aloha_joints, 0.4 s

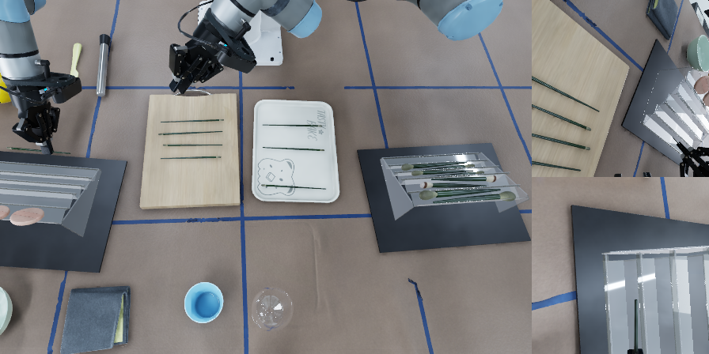R joints 29 -101 112 -51 77 -11, 438 -457 80, 55 -5 -83, 82 -16 55, 4. L joints -16 -135 -96 -126 -86 252, 356 -139 199, 32 -62 -72, 32 -64 70, 21. Camera 847 -13 808, -40 8 -91, 6 100 6
[-0.283, -2.349, -1.677, -2.207, -1.495, 4.402, 0.24, 0.504, -1.766, 1.959, -0.891, 1.349, -0.190, 0.04]

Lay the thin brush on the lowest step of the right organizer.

[-0.283, -2.350, -1.677, -2.207, -1.495, 4.402, 0.24, 0.489, -1.805, 1.966, -0.869, 1.292, -0.238, 0.00]
